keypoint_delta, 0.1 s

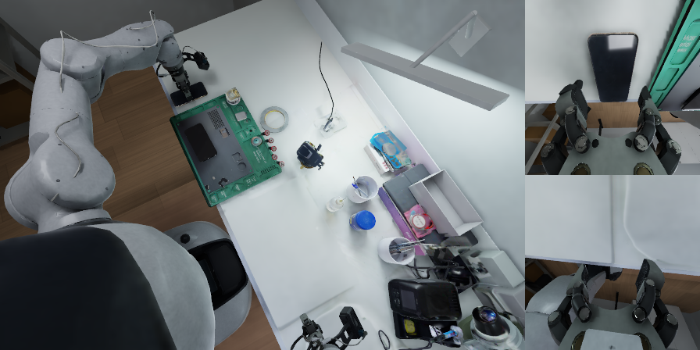R 137 810 -230, -7 99 12, 45 14 -88, 90. L -308 870 611, 0 100 0, 46 0 -89, 87. Camera 911, 0 96 28, 100 0 0

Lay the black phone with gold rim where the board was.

R500500500498500504502501496 L501507501501501495498501504
